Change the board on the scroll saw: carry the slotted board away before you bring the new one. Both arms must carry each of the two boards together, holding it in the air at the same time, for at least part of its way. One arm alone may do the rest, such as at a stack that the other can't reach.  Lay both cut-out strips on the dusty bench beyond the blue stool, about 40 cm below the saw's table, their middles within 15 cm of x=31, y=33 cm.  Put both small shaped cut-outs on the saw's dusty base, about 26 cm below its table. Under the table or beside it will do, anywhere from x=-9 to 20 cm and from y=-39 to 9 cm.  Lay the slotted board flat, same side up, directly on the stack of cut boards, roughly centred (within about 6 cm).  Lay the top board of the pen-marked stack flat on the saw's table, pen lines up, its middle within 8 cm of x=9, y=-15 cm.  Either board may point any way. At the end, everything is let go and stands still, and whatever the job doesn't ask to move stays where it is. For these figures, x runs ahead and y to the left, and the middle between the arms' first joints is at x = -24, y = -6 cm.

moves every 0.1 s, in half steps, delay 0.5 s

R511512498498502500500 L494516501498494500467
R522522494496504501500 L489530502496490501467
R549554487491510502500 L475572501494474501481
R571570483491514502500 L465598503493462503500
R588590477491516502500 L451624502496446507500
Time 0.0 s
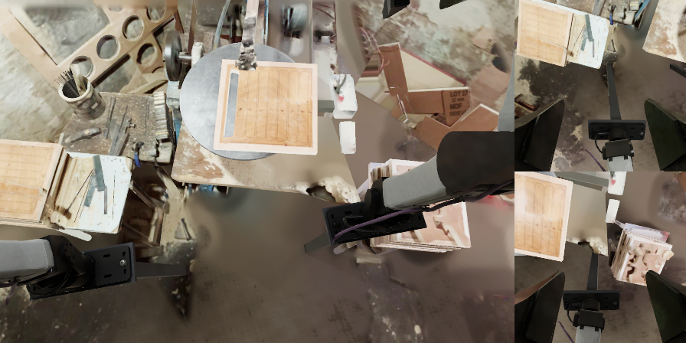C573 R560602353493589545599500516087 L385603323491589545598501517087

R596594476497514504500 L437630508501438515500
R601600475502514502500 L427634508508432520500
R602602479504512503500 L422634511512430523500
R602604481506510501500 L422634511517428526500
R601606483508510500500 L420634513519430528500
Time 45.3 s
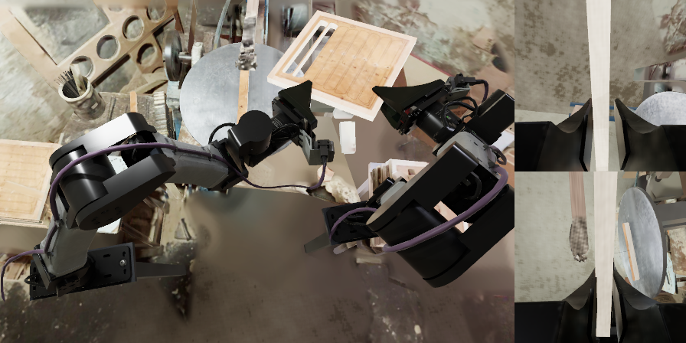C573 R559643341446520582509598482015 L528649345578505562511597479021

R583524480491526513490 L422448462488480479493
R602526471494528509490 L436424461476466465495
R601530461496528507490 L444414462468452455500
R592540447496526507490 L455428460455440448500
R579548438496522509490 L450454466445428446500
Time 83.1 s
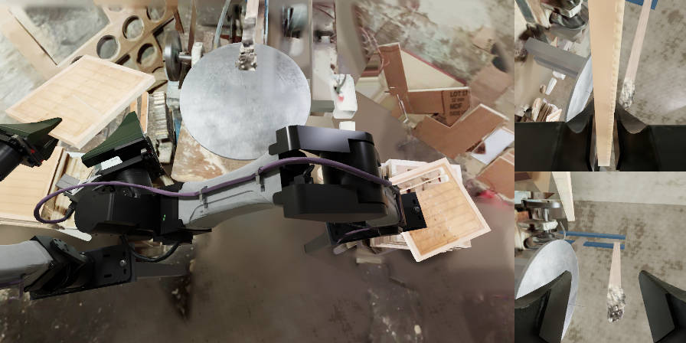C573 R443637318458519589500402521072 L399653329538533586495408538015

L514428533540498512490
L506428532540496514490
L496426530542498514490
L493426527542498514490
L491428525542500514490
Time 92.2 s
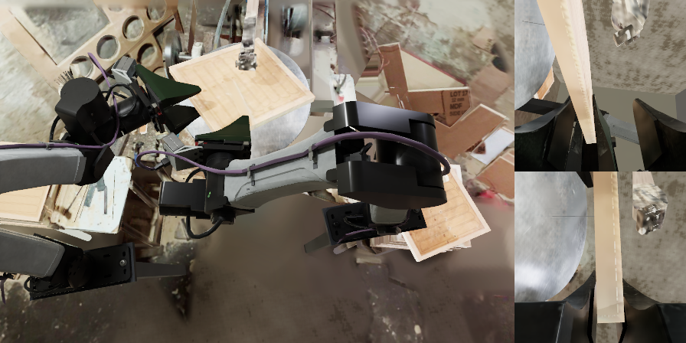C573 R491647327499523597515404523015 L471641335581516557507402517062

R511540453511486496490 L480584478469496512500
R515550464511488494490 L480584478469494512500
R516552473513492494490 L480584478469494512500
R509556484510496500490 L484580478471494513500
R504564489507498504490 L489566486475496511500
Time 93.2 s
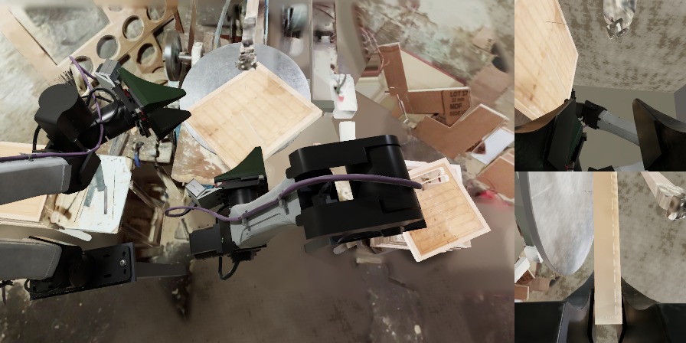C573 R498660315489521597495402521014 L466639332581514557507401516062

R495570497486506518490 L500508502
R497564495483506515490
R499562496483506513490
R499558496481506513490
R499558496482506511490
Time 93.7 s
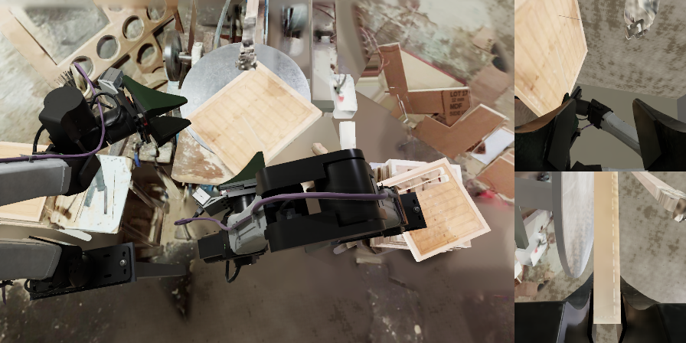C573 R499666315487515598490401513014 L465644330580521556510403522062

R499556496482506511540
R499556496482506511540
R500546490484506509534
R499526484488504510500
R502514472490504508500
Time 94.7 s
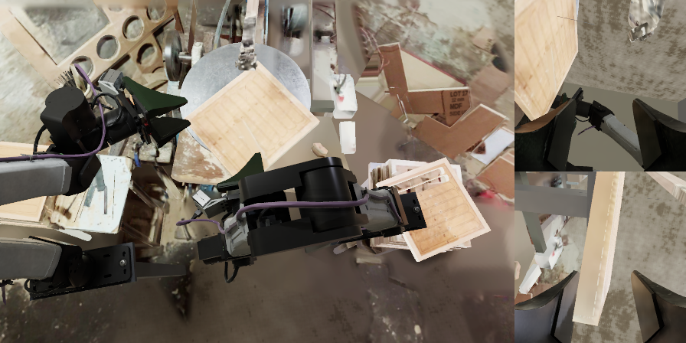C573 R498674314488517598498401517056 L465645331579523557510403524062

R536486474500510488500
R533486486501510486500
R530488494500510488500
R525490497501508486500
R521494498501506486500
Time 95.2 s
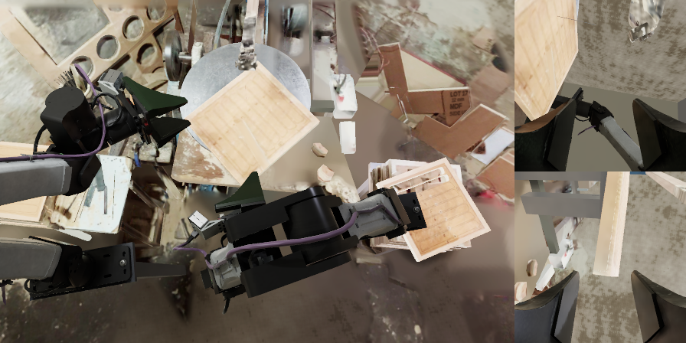C573 R496675302483519597503402520056 L465645331579523557510403524062

R519494498501506486500
R517494497501504486500
R517494497501504486500
R515496499500504488500
R512496500502504490500
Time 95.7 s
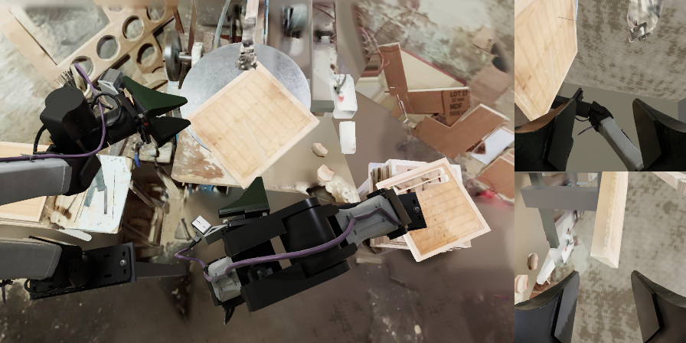C573 R498674300485519597504402520056 L465645331579522557510403523062

R508496502501502494500
R504496501
hold
hold
hold
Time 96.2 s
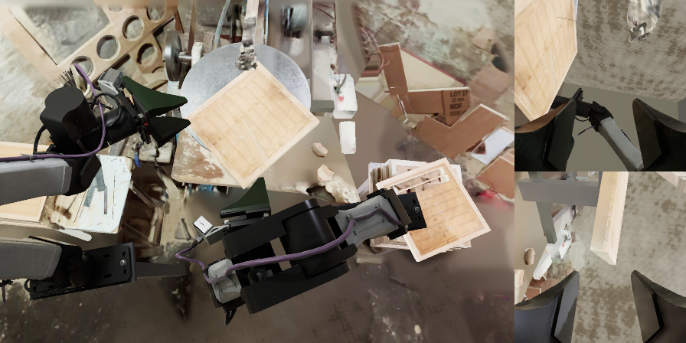C573 R499673300487520597501402520056 L465645331579522557510403523062

hold
hold
hold
hold
hold
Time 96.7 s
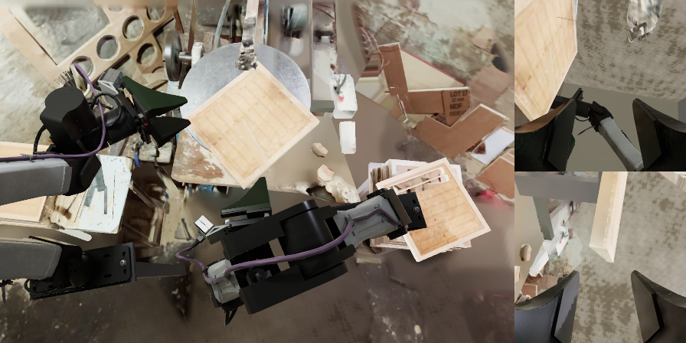C573 R500673300489519597498402519056 L465645331579522557510403523062

hold
hold
hold
hold
hold
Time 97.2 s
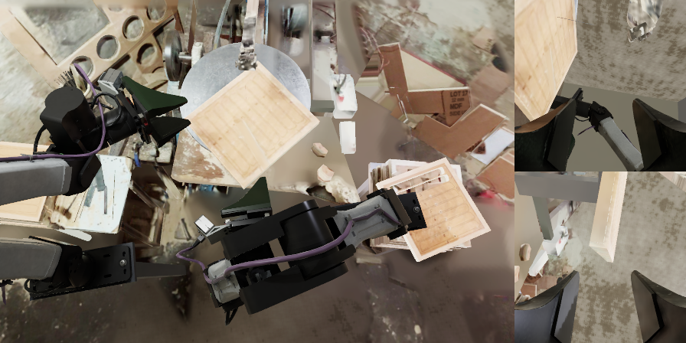C573 R501673300489519597498402519056 L465645331579522557510403523062

done
